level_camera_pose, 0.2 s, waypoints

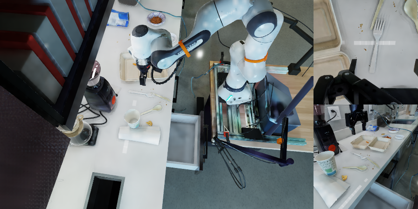R -74 942 639, 0 100 -1, -12 -1 -99, 88. Camera 1114, -1 89 45, 100 1 0
R481735410500600499488499401088

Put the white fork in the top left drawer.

R480736410500600501488501401088
